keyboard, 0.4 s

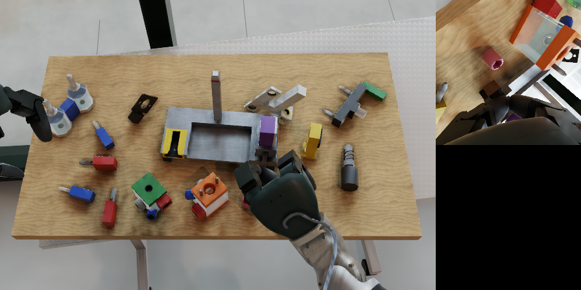R 42 665 302, -29 60 75, -76 -62 20, 0, tips -23 77 119, -20 82 117, -53 37 50. L -256 555 281, 58 73 -34, 38 13 92, 50, tips 22 50 121, 23 109 118, 49 35 46. Camera 803, -3 89 46, 100 3 0

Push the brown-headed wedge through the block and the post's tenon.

R> d6 r20 w1 L> z6
